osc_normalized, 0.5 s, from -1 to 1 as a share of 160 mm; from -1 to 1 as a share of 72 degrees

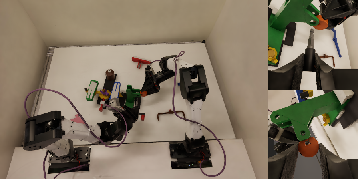R 299 -87 118, -29 89 -35, -5 -38 -92, 40. L 194 -34 123, 90 -34 -25, -7 -71 70, 21. Camera -169 -24 945, 51 -1 -86, -4 -100 -1

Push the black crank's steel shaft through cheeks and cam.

[0.015, 0.070, 0.000, -0.003, 0.000, -0.004, 0.33, 0.000, 0.000, 0.000, 0.000, 0.000, 0.000, 0.85]
